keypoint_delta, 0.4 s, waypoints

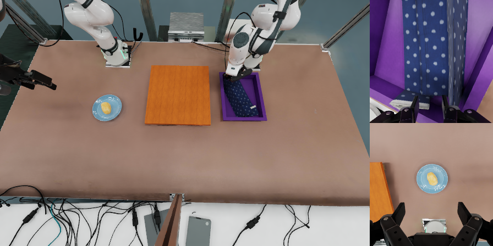R -556 496 315, 5 99 10, -100 4 6, 89. L 327 832 608, 21 97 11, -91 24 -34, 39. Camera 932, 0 95 32, 100 0 0

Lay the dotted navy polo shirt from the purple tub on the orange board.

L503508499507499499498501497
